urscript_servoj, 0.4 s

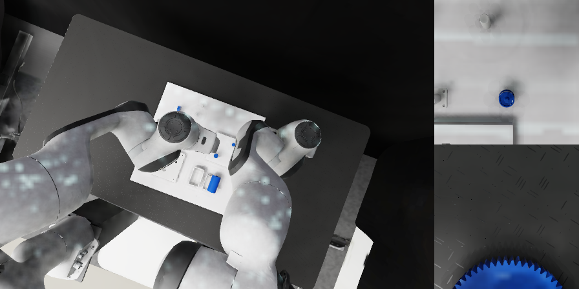R joints 13 38 -19 -118 25 152 21, 574 -320 21, 0 0 -100, 0 -100 0, 33. L joints -16 23 -13 -128 10 150 7, 473 -24 96, 0 0 -100, 1 -100 0, 38. Camera 448 -132 910, 4 2 -100, 35 -94 0
servoj([0.2343, 0.6658, -0.3285, -2.0551, 0.4439, 2.6538, 0.3600]) # right
rq_move(149) # right
servoj([-0.2828, 0.4010, -0.2354, -2.2292, 0.1821, 2.6143, 0.1270]) # left
rq_move(129) # left

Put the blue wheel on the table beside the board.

servoj([0.2365, 0.6567, -0.3324, -2.0585, 0.4387, 2.6472, 0.3623]) # right
rq_move(71) # right
servoj([-0.2928, 0.5505, -0.2011, -2.1037, 0.2198, 2.6371, 0.1281]) # left
rq_move(131) # left
